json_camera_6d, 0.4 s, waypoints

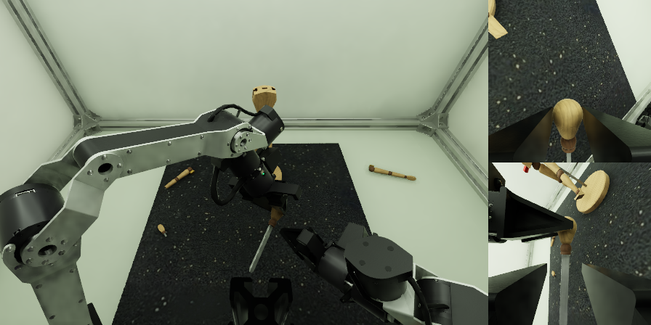R 88 147 474, -58 -21 78, 53 63 56, 37. L 73 103 534, 47 66 59, 75 5 -66, 30. Camera 591, -3 -70 -71
{"right": {"position": [0.088, 0.147, 0.474], "rotation": [0.616, -0.744, 0.259, 0.528, 0.634, 0.565], "gripper": 0.037}, "left": {"position": [0.073, 0.103, 0.534], "rotation": [0.462, -0.751, 0.472, 0.753, 0.050, -0.656], "gripper": 0.030}}

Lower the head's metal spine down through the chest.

{"right": {"position": [0.077, 0.155, 0.479], "rotation": [0.626, -0.725, 0.288, 0.499, 0.655, 0.567], "gripper": 0.035}, "left": {"position": [0.073, 0.103, 0.534], "rotation": [0.463, -0.750, 0.472, 0.753, 0.052, -0.656], "gripper": 0.019}}
